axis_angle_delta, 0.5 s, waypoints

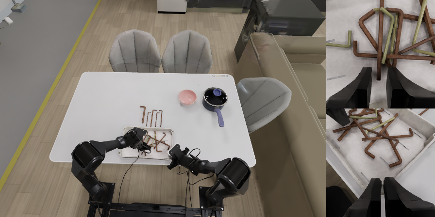R 203 -80 54, 48 50 -72, 72 -69 0, 2. L 253 111 35, 21 -6 -98, -29 -96 0, 19. Camera -140 -42 1045, 56 2 -83, 4 -100 0

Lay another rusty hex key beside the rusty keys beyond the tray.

right position: -0.1 -0.1 -0.2; rotation: -0.67 0.74 0.06 0.7; gripper: 0.3
left position: 0.0 0.0 -0.5; rotation: -0.03 0.19 0.98 0.3; gripper: 1.9
